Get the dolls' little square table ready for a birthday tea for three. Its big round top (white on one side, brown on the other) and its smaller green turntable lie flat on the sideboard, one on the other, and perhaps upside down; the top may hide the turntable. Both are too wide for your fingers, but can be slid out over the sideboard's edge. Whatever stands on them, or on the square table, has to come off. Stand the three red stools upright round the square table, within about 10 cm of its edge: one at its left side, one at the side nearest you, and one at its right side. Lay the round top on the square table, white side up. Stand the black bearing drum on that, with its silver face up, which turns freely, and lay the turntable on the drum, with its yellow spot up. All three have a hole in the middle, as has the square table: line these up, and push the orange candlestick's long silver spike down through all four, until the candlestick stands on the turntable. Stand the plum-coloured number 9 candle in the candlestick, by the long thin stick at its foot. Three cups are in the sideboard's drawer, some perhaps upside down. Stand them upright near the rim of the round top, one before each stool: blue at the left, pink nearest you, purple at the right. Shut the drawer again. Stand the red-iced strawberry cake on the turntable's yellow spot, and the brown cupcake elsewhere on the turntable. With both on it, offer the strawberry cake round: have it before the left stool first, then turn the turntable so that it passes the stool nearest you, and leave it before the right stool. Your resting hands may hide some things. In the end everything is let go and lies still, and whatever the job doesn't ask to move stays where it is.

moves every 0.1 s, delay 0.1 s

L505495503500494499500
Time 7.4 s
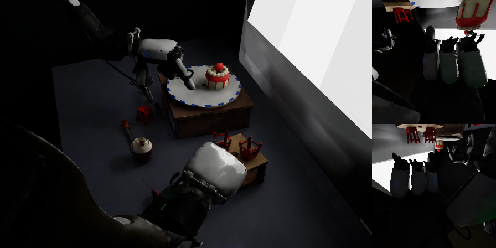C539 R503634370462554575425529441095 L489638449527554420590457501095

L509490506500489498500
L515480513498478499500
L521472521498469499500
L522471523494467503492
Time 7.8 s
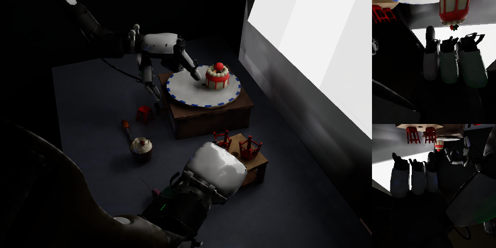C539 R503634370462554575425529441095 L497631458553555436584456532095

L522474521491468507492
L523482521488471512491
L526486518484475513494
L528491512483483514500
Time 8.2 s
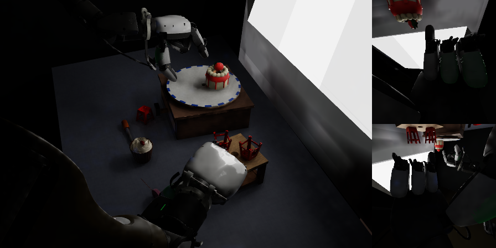C539 R503634370462554575425529441095 L502628470564561454571475565086

L530493509482488513500
L525494504485493508500
L520494501489496504500
L511497498495499502500
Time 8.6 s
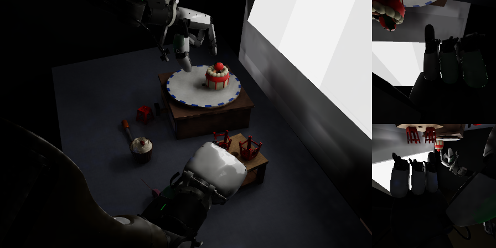C539 R503634370462554575425529441095 L510627474560563451564499577086

L506497496
L502499497
L501500498
hold
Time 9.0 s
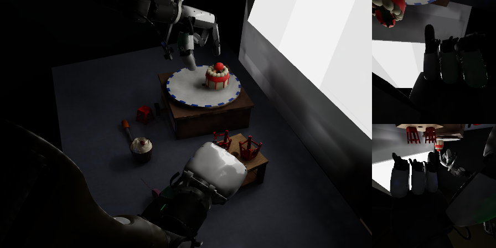C539 R503634370462554575425529441095 L511627473560561449564500577086

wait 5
L503503497
L506507494
L510512489
L512515488
L511515487
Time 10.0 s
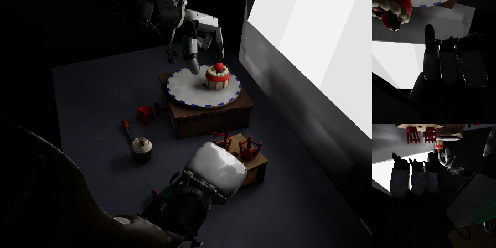C539 R503634370462554575425529441095 L515629470561561449564500577086

L510512489
L508510492
L506508494
L505507496
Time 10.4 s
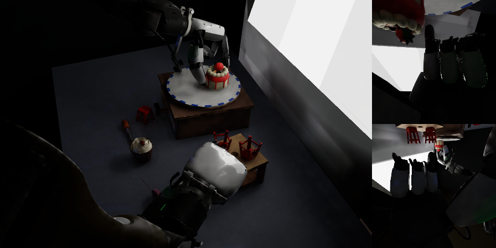C539 R503634370462554575425529441095 L518633467560561448565500576086

L505507496
L504506497
L503506497
L503506498
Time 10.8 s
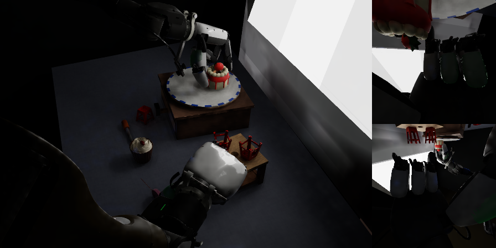C539 R503634370462554575425529441095 L520635465560561448565500576086

L502504499
L501502500
hold
L500501502501499500460
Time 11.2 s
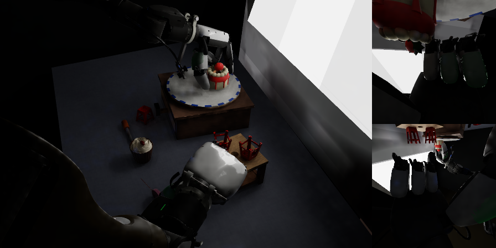C539 R503634370462554575425529441095 L520636464560561449565500576080

L500501502501499500460
L500501501501500500466
L500501501500500500482
L499500501500500500494
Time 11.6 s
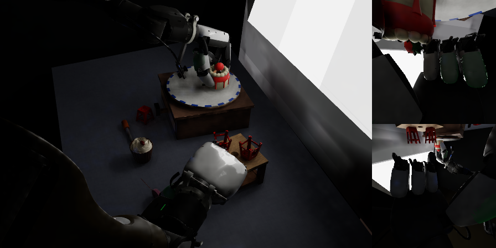C539 R503634370462554575425529441095 L520636465560561449564500576048

L499500501500500500494
L500500501500500500494
L500500501500500500504
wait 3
L499495500
L499489501
L494477510500496500500
L490466518500493499500
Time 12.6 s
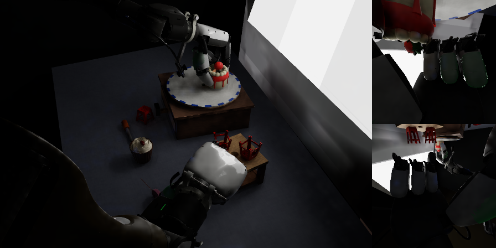C539 R503634370462554575425529441095 L518632466560563450564500577048

L480464534499488498500
L471467547499484498500
L462486557499480500490
L459502561500479499487
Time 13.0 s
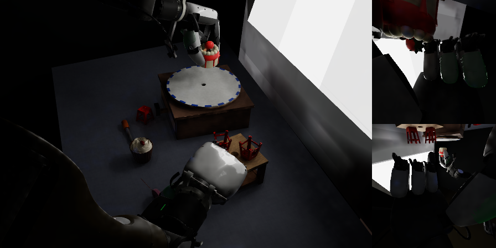C539 R503634370462554575425529441095 L510622479568561461550500587055

L461524556500482500487
L463539552501484502487
L466552546502487503490
L469558540503489504495
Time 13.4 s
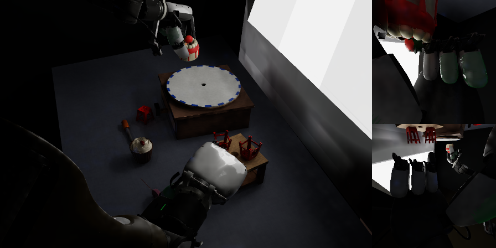C539 R503634370462554575425529441095 L498634498578558476528502596046

L473558531503492505500
L478555523502494504500
L487544511502498504506
L492535504501500504500
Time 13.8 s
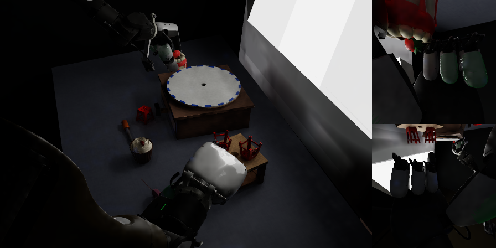C539 R503634370462554575425529441095 L490655509578561486517500598046

L498521499
L499513498
L500506499
L501503499
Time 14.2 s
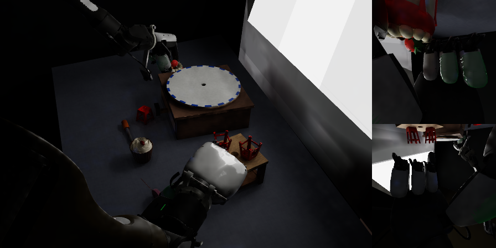C539 R503634370462554575425529441095 L489659508577562485518501598046

L501501499501500500533
L501501499500500500533
L500501498500500500522
L500501499500500500513
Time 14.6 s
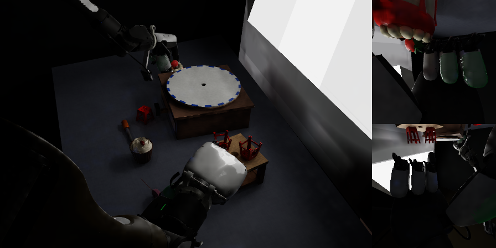C539 R503634370462554575425529441095 L489659508577562486518500598065

L500501499500500500509
L500501499500500500506
L500501499500500500505
L500500499500500500505
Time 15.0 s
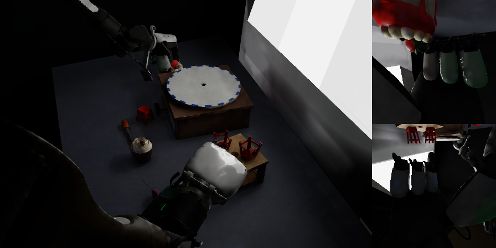C539 R503634370462554575425529441095 L489659508578562486518500598068

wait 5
L498495501
L495491502
L488480503
L483470506501500500500
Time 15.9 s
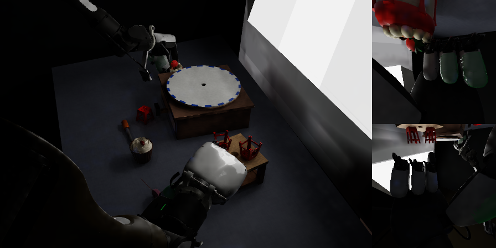C539 R503634370462554575425529441095 L487656507576563484520501598069

L481460501505507501500
L481454495509514502500
L485451481514525503496
L488451470517533505500
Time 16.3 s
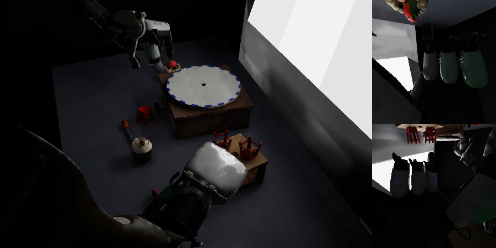C539 R503634370462554575425529441095 L481643503569568477540490591069

L489457463519538506500
L490463461519539505500
L488475461520539506494
L488483461521539506494
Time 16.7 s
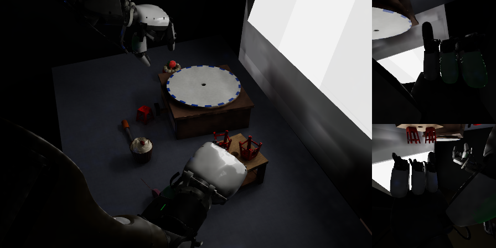C539 R503634370462554575425529441095 L478629484542584466587474542068

L488498460521539508492
L489509460521539508495
L489523460522539509495
L488533461523539510500
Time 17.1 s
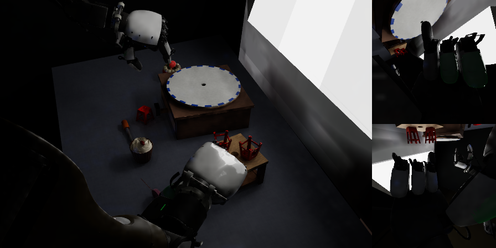C539 R503634370462554575425529441095 L475633468517596479596479482061

L489539460520537510500
L491541461518535509500
L494532471512525506500
L496523481508516504500
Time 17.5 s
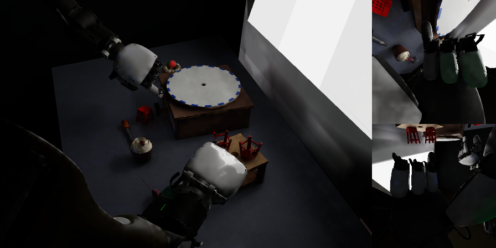C539 R503634370462554575425529441095 L472645456502600496582496443061

L498512492504507502500
L500505498
hold
hold
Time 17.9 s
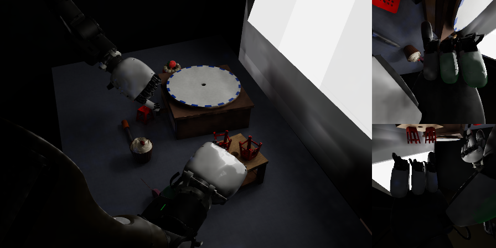C539 R503634370462554575425529441095 L471648454501600500579499438061

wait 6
L499503500500501500500
L499506501500502500500
L498512502500503500495
L498515502500503500495
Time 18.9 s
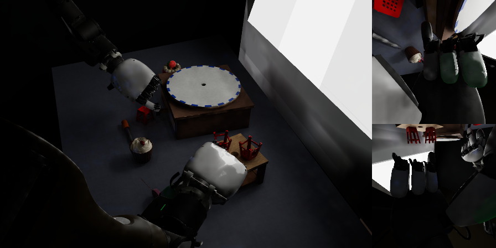C539 R503634370462554575425529441095 L471651455501600500577499436058

L498515501
L498513500
L498511499
L498510499
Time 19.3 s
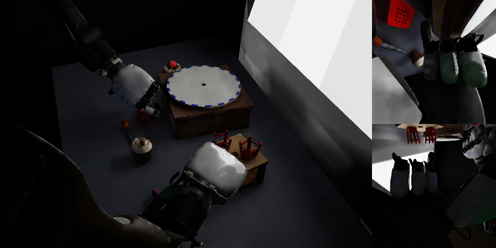C539 R503634370462554575425529441095 L471655455501600500576500435057

L499509499499501501500
L499508500
L500506500
L499506500
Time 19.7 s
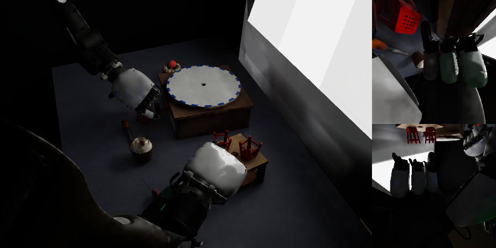C539 R503634370462554575425529441095 L471658455500600500576500435057

L499504499
L499502499
L500501499500500500460
L500500500500500500460
